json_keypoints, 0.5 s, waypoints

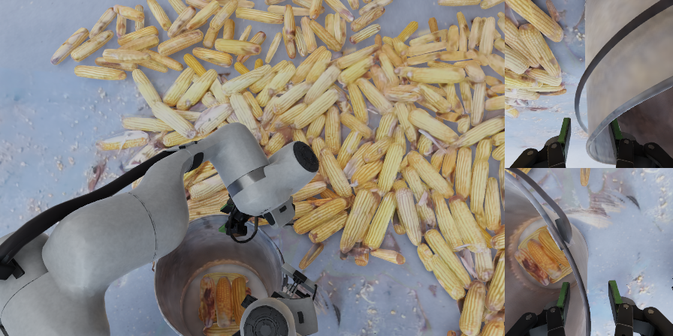R 245 -86 316, 23 -5 -97, -45 -89 -6, 45. L 457 55 334, -9 49 -87, -99 -8 6, 44. Camera 75 -60 1332, 47 6 -88, 12 -99 0
{"right": {"points": [217.5, -80.2, 432.4, 259.5, -57.1, 317.6, 230.1, -115.1, 313.7]}, "left": {"points": [467.8, -3.6, 437.7, 424.7, 52.7, 335.7, 488.6, 58.1, 332.0]}}

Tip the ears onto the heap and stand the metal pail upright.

{"right": {"points": [217.7, -80.2, 433.3, 249.6, -77.0, 317.2, 240.4, -95.2, 316.0]}, "left": {"points": [469.7, -4.0, 438.7, 448.1, 53.8, 335.3, 468.0, 55.5, 334.1]}}
